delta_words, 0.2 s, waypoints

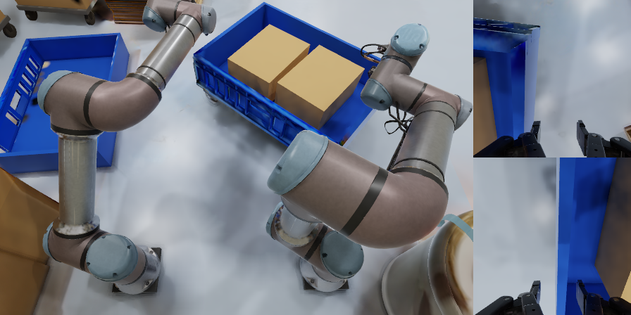R 475 719 655, 29 90 32, -74 0 67, 48. L -155 734 1004, 25 91 34, -81 0 58, 49. Camera 1012, -2 87 49, 100 2 0

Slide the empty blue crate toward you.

R right 0 close 1 L left 112 down 29 near 14 tipnear 1 ccw 10 tipleft 1 close 1
